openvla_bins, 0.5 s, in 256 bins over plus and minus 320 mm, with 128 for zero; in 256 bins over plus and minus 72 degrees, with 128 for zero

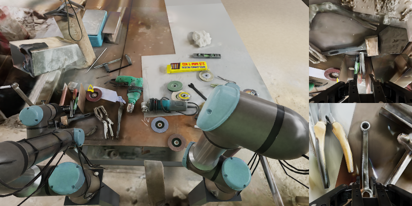R 345 109 1068, 1 55 84, 32 79 -52, 28. L -502 29 1012, -8 -7 99, -99 12 -7, 30. Camera 969, -1 -55 -83

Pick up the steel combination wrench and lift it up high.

128 128 128 127 128 128 0 128 127 125 128 128 128 86
